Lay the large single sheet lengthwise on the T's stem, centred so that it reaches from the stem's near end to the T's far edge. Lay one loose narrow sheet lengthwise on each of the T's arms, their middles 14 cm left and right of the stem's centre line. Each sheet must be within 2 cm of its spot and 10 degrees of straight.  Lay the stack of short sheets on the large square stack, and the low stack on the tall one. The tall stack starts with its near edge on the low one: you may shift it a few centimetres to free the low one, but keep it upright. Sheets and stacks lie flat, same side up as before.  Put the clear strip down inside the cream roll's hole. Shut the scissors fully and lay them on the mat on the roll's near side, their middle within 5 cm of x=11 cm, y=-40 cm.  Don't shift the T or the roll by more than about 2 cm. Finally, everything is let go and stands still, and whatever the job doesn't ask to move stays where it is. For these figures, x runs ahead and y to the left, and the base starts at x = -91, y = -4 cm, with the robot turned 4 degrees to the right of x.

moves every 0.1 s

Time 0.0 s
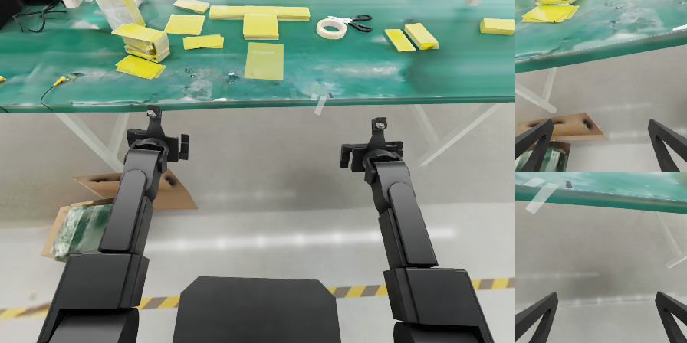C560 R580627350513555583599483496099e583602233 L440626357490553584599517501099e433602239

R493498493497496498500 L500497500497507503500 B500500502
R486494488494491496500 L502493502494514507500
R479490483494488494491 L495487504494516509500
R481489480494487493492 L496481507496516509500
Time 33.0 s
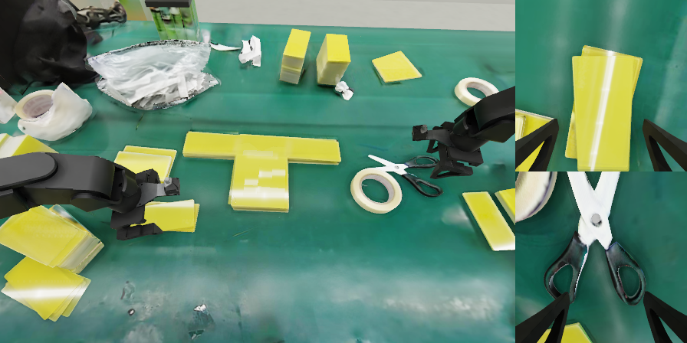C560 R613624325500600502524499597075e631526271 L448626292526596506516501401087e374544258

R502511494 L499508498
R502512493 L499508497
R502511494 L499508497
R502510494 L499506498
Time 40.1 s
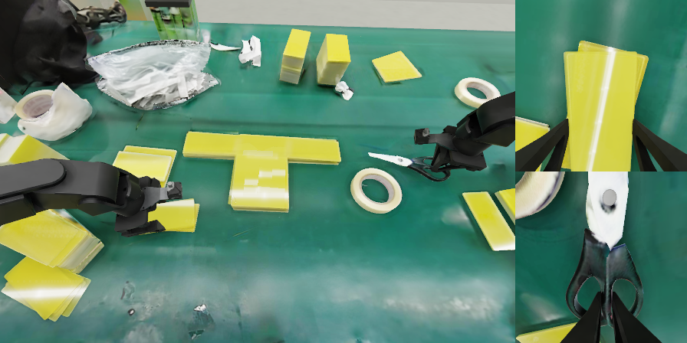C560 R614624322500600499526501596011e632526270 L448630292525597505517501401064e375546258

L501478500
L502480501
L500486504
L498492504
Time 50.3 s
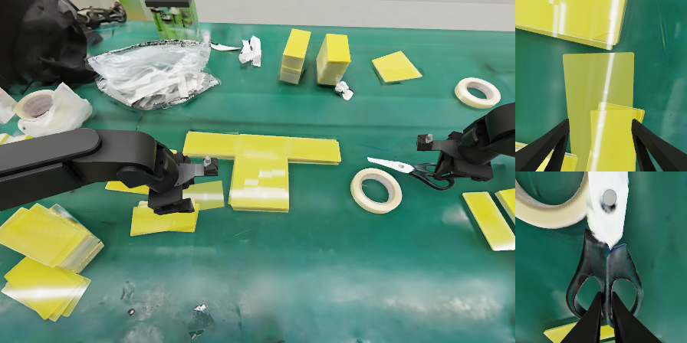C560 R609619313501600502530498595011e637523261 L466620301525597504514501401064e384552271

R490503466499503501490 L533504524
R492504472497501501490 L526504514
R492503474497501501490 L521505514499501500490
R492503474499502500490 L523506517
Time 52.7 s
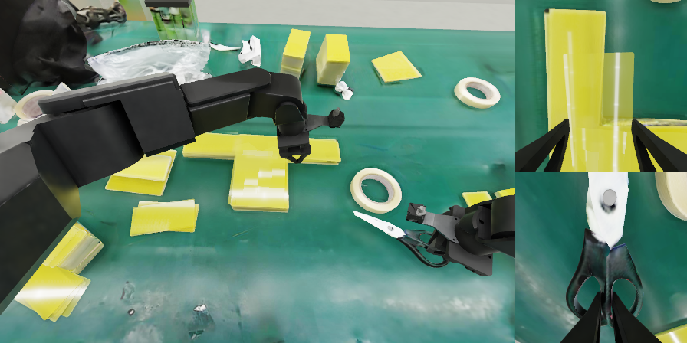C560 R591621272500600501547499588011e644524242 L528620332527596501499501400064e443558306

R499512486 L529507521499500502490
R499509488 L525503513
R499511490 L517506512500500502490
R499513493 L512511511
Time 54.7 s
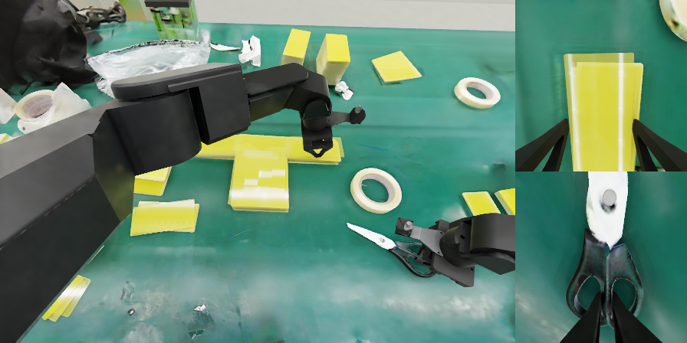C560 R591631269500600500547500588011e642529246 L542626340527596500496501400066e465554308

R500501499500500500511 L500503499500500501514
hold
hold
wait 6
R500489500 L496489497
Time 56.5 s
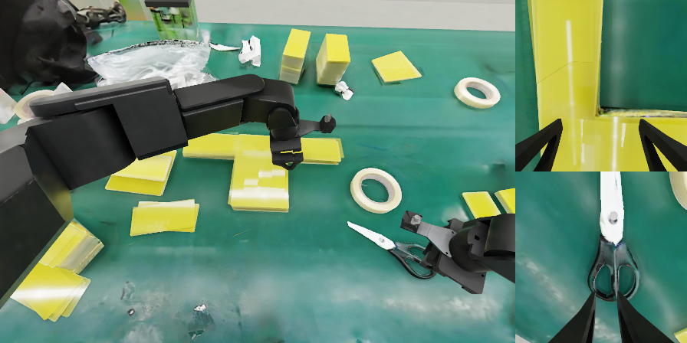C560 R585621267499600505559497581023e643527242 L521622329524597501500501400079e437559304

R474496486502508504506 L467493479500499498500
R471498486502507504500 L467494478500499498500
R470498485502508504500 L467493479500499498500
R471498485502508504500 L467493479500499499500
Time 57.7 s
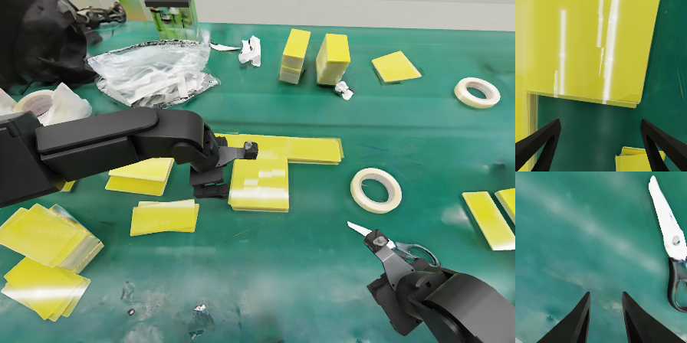C560 R559621256495598521586493551032e631562251 L483621310525597502508500400083e398557284

R475500485501509504506 L466494479500499499500
R474501485500509504500 L466493481500498500500
R477502486501509503500e477540477 L466493482
R478505487501509502500e485540441 L467493480501498499500
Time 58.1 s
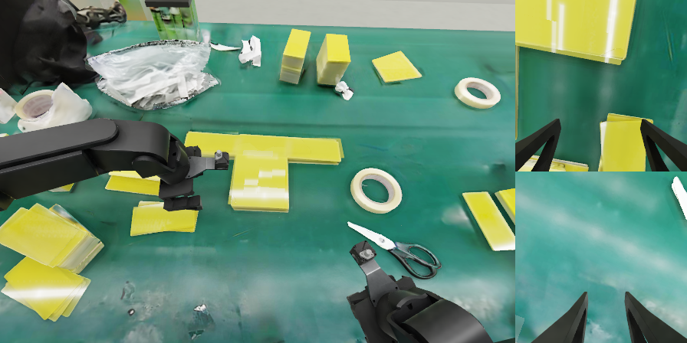C560 R547621251493596525591496540037e619580245 L468620303525597503511500401083e386552274

R480505488501511502500 L466494480
R483503492502513502505 L466494480501498500500
R486501495503513502505e475522417 L471493484
R489501498502511502500 L477493485
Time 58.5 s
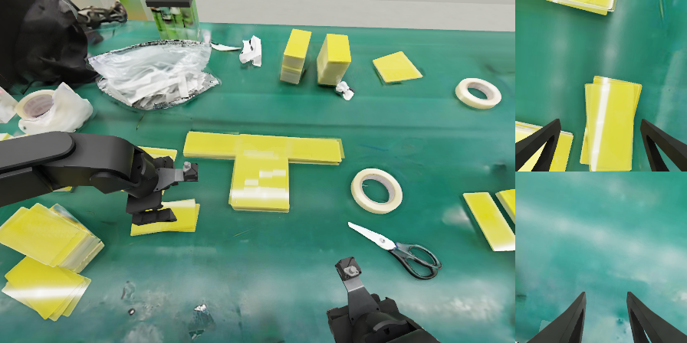C560 R539622245494596528596498528041e611592211 L456620296525597504513500401083e378546264

R492501499501508501500 L482494489500499499500
R495500502502506500500e484506473 L485494492
R494501497501506500500e482505466 L489498494
R494501496501506501500 L494501496
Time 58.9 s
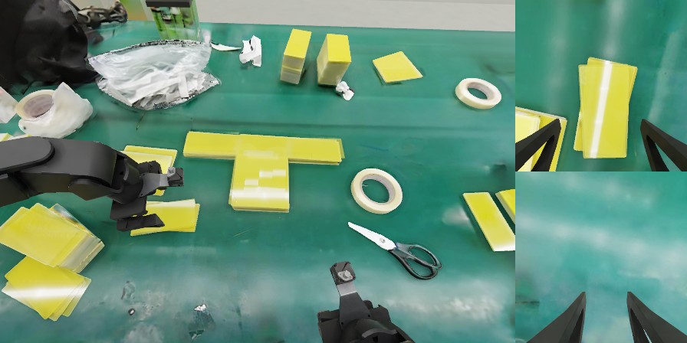C560 R535622245495595531598499521041e603595200 L451620294526597504514500401083e375543260

R495500500501505501500 L496504496e498503492
R497500501502504500500e486500475 L495504497e498503493
R496501499501504500500e483499468 L494504499
R496502494499506501500 L493504502
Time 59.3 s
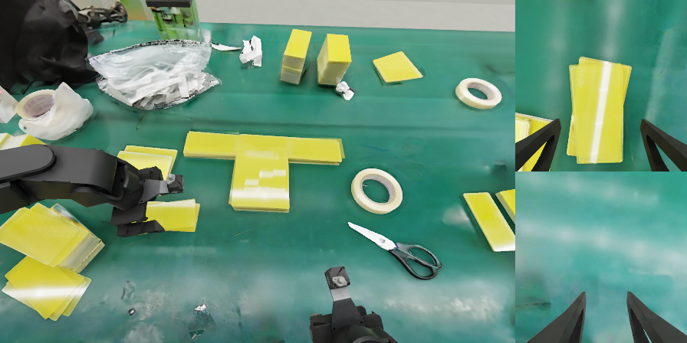C560 R532622243495594533599500517041e597595191 L451622292527596503513500401083e374544259

R498500500501504500500 L491505502
R501500503e492499487 L492503501
R502500503e494498489 L493501502
R503500500499503500500 L493500502
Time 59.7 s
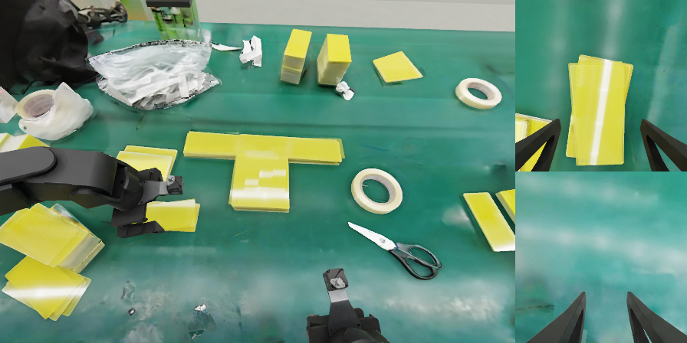C560 R532622243496594534599499515041e594595187 L450623292527596503513500401083e374544258

R502500502 L493500502
R502499503 L493500502
R502499503 L493500502
R501499502 L494500502
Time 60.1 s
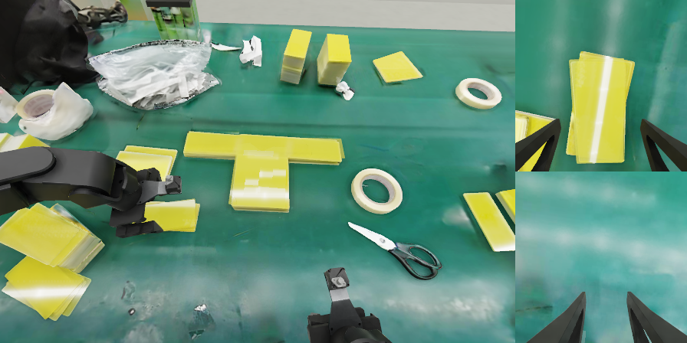C560 R532622244497594534599499514041e594595187 L449624292526596503514500401083e374544258

L497499501
L499499501
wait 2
L500504501501499500500
L500508501501498501500
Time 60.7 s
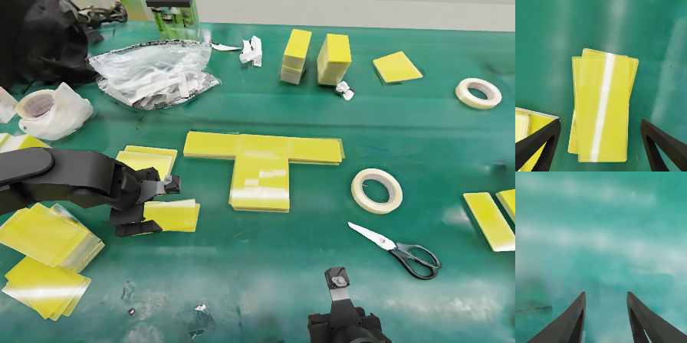C560 R532622244497594534599499513041e594595186 L449624292526597505514501401083e374544258

L501510499
L503507500
L503507500
L505507500
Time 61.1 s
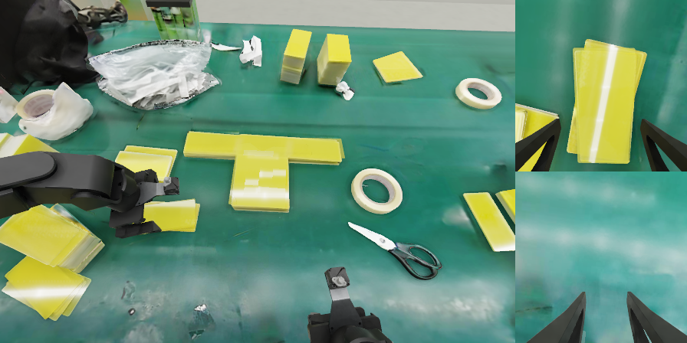C560 R532623244497594534599499513041e594595186 L447627293524597506516502401083e374545257

L506509499
L506509499
L506507499
L506505498
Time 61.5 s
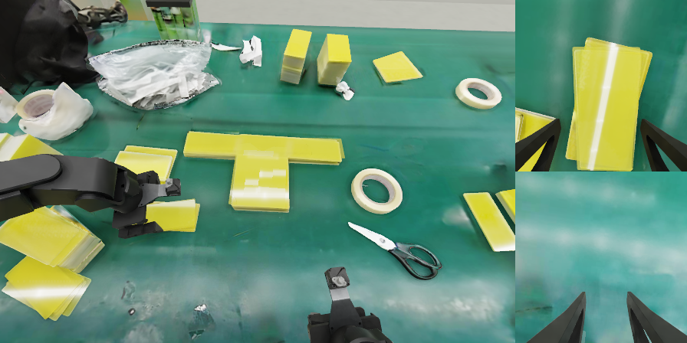C560 R532623244497594534599499513041e594595186 L447629293524597506517502401083e375546258

L506503498
L506502497
L506502498
L506502498
L505501499
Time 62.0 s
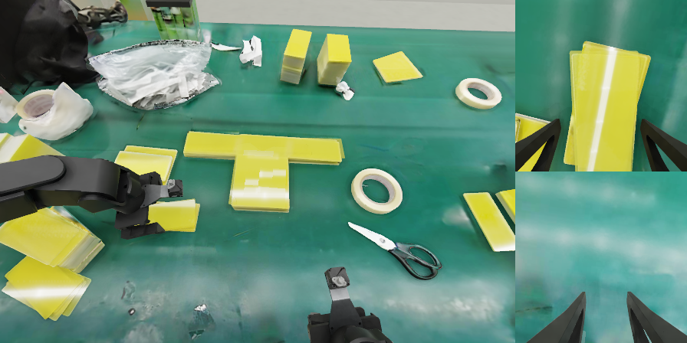C560 R532623244497594534599499513041e594595186 L448629293525597506516502401083e375547258

hold
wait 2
L500501500
L500502500
L500502500
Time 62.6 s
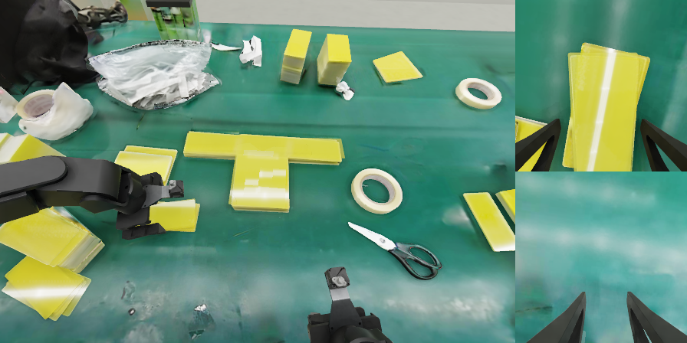C560 R532623244497594534599499513041e594595186 L448630293525597505516501401083e375547258

hold
hold
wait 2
L500501499
hold
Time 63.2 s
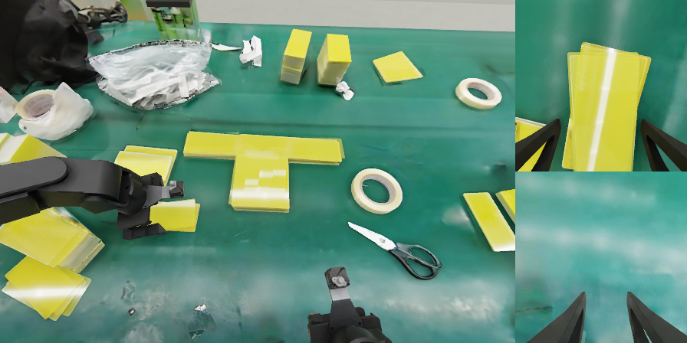C560 R532623244497594534599499513041e594595186 L448630293525597505516501401083e375547258

hold
L500499500500499500475
L500499500500499500475
L500499499500500499484
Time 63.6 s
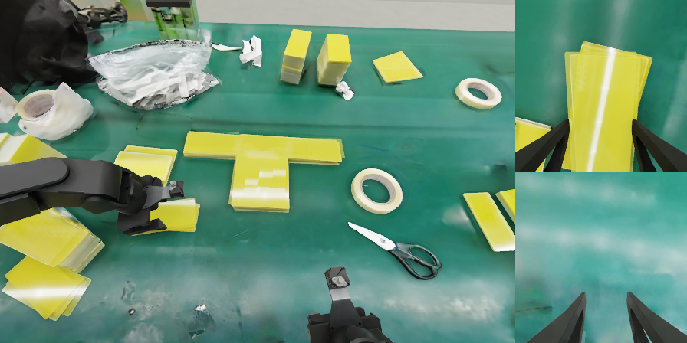C560 R532623244497594534599499513041e594595186 L448631293525597506517502401064e375547258

L500499500500500499495
L499499501500500500494
L499499501500500500494
L499489501500499500505
L499479501
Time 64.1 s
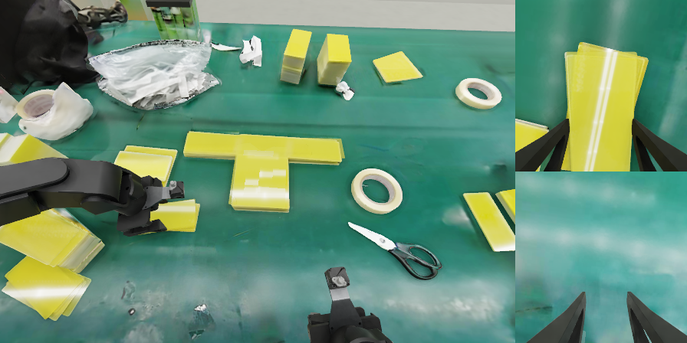C560 R532623244497594534599499513041e594595186 L449630292525597503517499402064e375547258

L501482501
L502485504503502499500
L502491502
L503492502
L503492502
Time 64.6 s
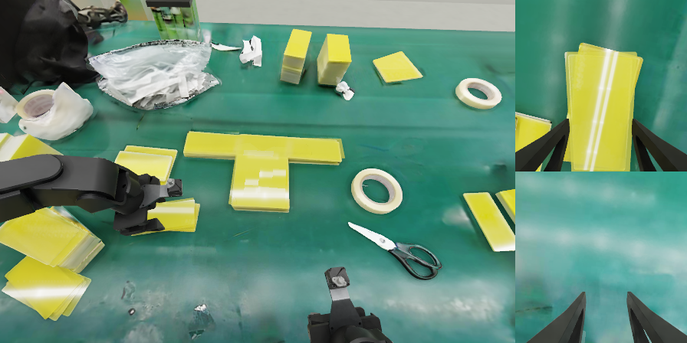C560 R532623244497594534599499513041e594595186 L449628292525597504517499401064e375546258

L502492502
L501494502
L500496501
L500498501
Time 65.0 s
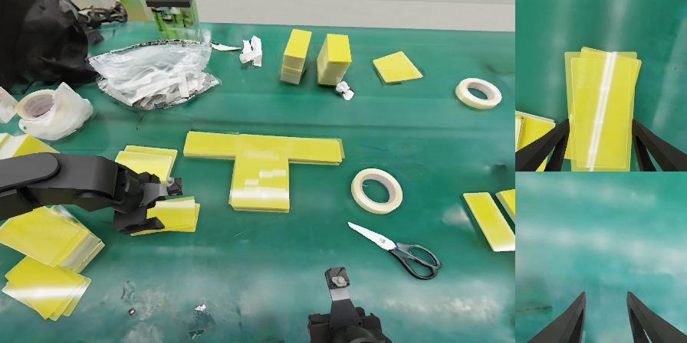C560 R532623244497594534599499513041e594595186 L449626292526597505516501401064e374545258

hold
hold
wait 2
L504493510500500500490
L508486520
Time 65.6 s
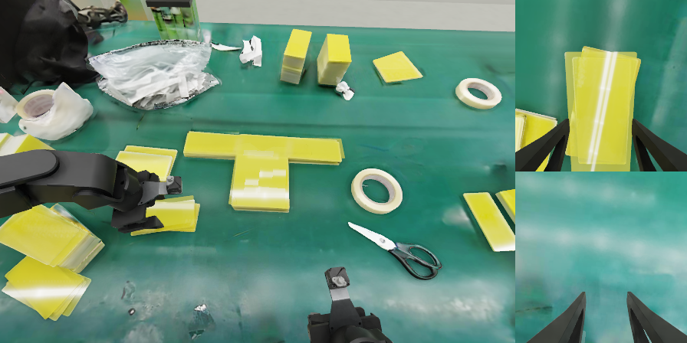C560 R532623244497594534599499513041e594595186 L449624293524597504516500401064e375545259

L514488534501501499490
L519496539500503499490
L517502539499502500490
L514503541500502500490
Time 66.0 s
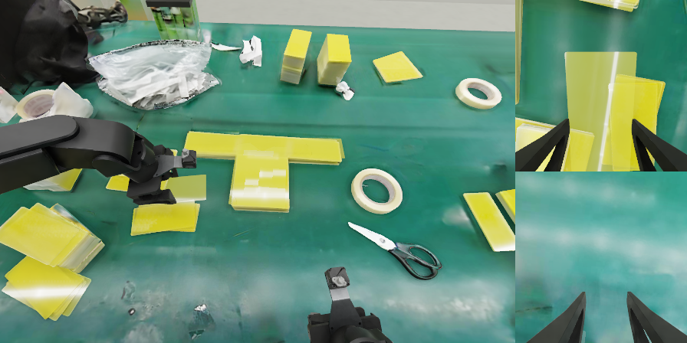C560 R532623244497594534599499513041e594595186 L456620306526596504510501401063e380547268

L512504539499502500490
L513505540499502500490
L513505540499502501490
L514505539499502501490
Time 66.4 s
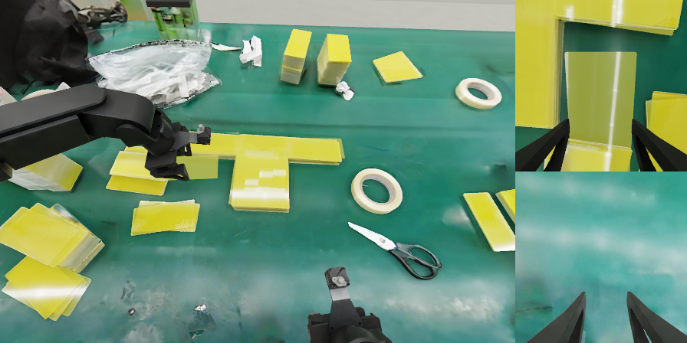C560 R532623244497594534599499513041e594595186 L461620320527596503504502400063e388549278

L514506538499502501490e527508527
L514507537498502501490e528508527
L514507539499501500490
L513503542500501500490
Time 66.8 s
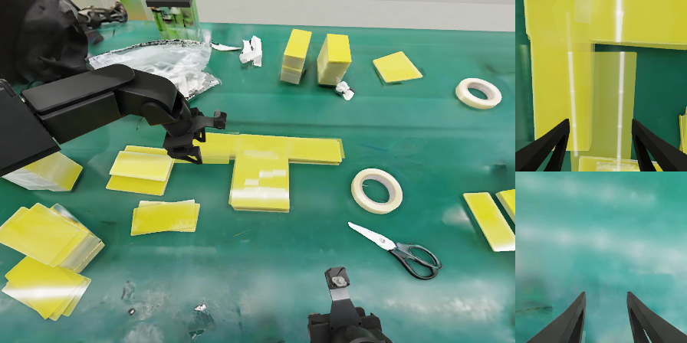C560 R532623244497594534599499513041e594595186 L467621331526596500498501400063e397551287

L511507538499501501490
L510513533499501501490
L506521519
L501527507498498501490
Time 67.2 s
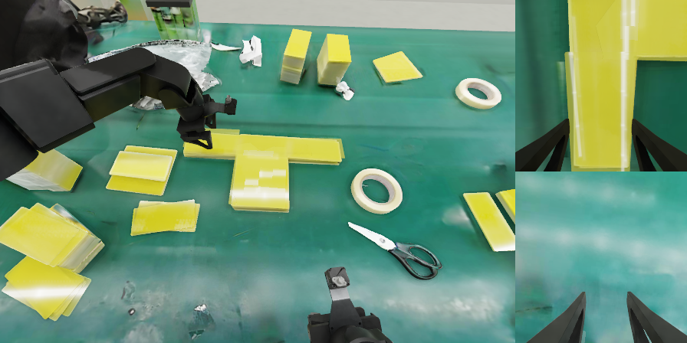C560 R532623244497594534599499513041e594595186 L472623343527596501495503400063e408551295

L498521500498498501490
L499516496497499501490
L502510495
L502508497
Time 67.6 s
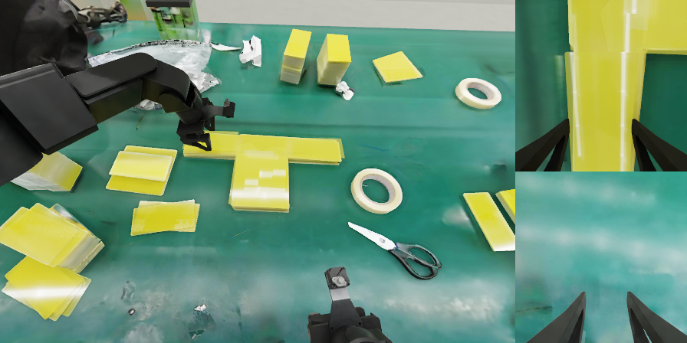C560 R532623244497594534599499513041e594595186 L471626344527596501496502400063e409552295

L503507497498499501518
L503507497498499501518
L503506496498500500514
L500505497
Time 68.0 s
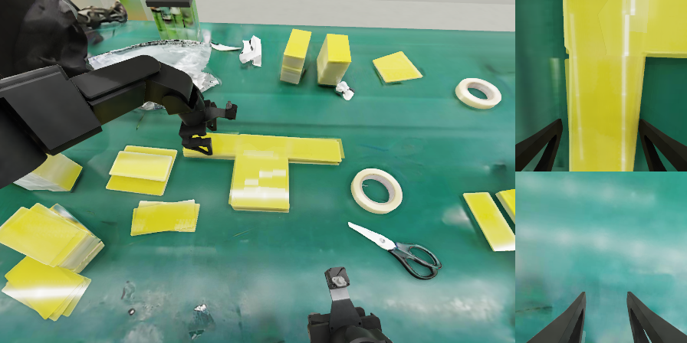C560 R532623244497594534599499513041e594595186 L471628343526596500496501400079e410553295

L499502499
hold
hold
L499487497
L496474495
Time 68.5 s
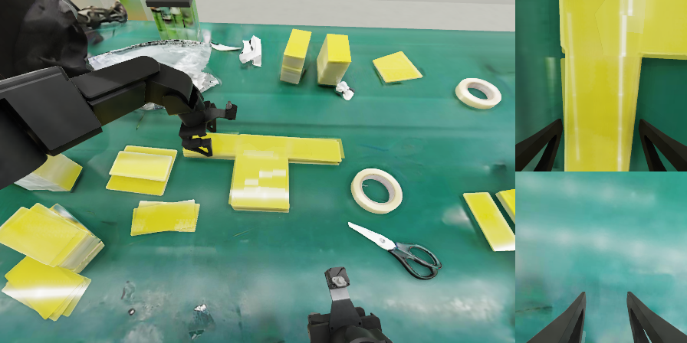C560 R532623244497594534599499513041e594595186 L472627342526596497497498400079e409552295

L487471488502503501500
L475473483504504502500
L470477478503504502500
L483484483502504501500
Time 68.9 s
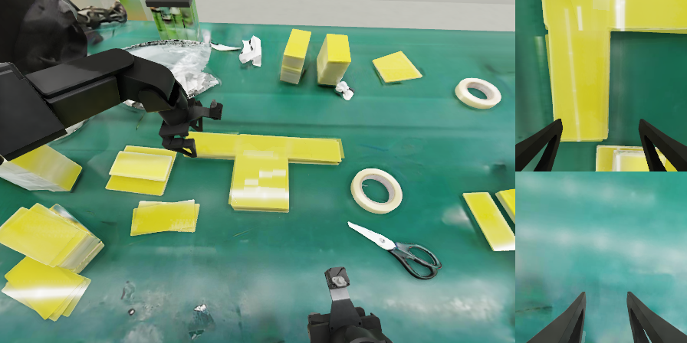C560 R532623244497594534599499513041e594595186 L463620336523597498494500400079e399548290

L486485483502504501500
L482485478502505502500
L475482472502505502500
L479488481501503502500
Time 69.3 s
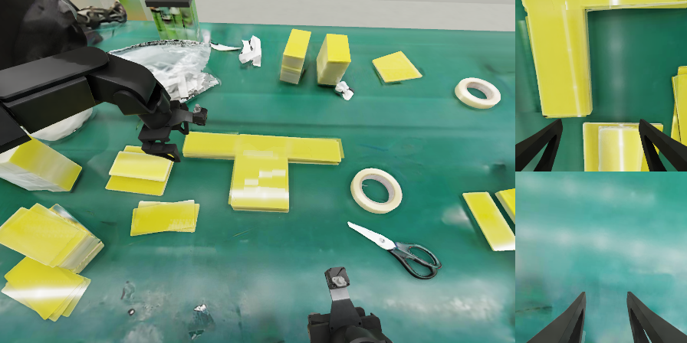C560 R532623244497594534599499513041e594595186 L455615330521598499491501400079e392545284

L483489479500503502500
L483488475501504502500e481494479
L476485469501505502500e476491472
L479490480
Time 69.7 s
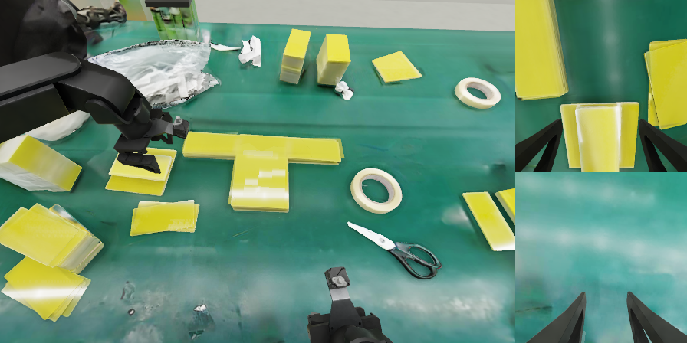C560 R532623244497594534599499513041e594595186 L446613321517599497487500401079e385542277

L483488483502503501500
L482487479502504501500
L475486471502505502500
L479489481502503502500
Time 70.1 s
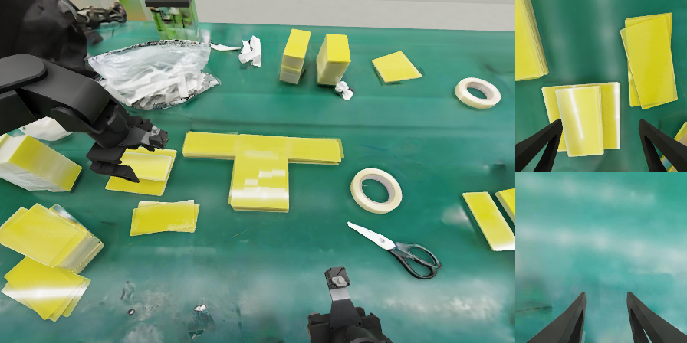C560 R532623244497594534599499513041e594595186 L438610313514599497483500401079e379538269

L483490481502503502500
L481491478502504502500
L474490470501505502500
L479491481501502502500
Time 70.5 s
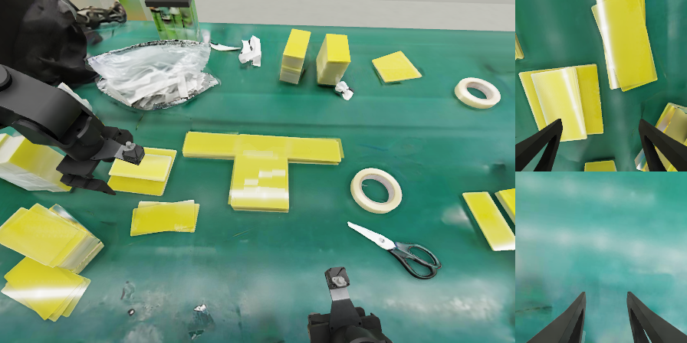C560 R532623244497594534599499513041e594595186 L429609305511599497479500402079e373534261

L483492482502503502509
L482493478502505502509
L474493469501504503506
L479493480502502503500
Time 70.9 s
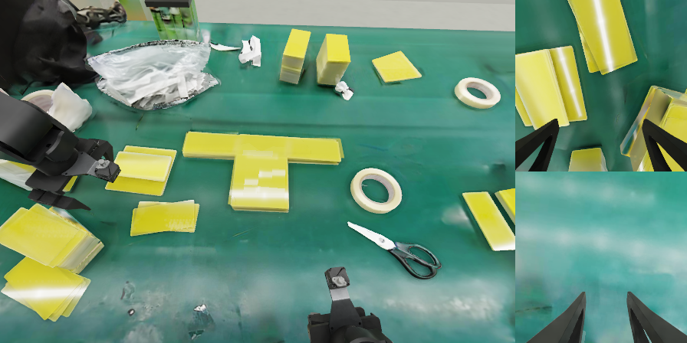C560 R532623244497594534599499513041e594595186 L421608298508600498476500403087e369530253

L483493481502503502506
L481494478502505502506
L475495470501504502500
L481494480501502502500
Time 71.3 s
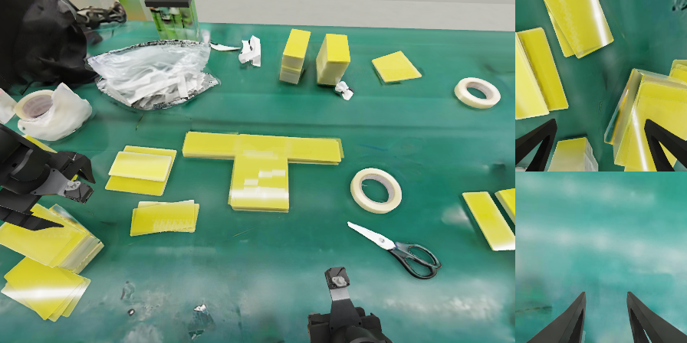C560 R532623244497594534599499513041e594595186 L412608290505600499472500404091e366525244

L484494480501503502506
L484495481502504502506
L481495474500503503505
L482494480501503503500
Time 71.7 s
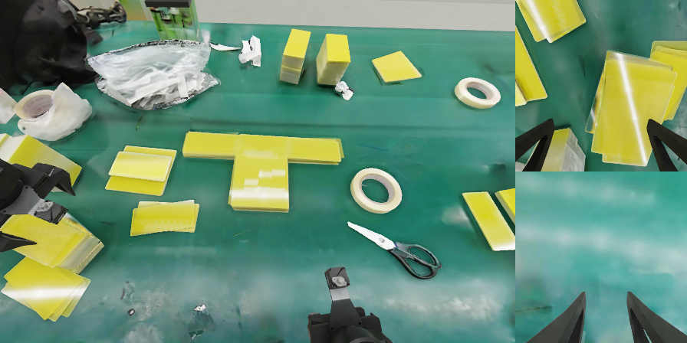C560 R532623244497594534599499513041e594595186 L405608283502600499469500405096e365519238

L493495488501503501500
L494495489
L494496490
L492495488501502501500
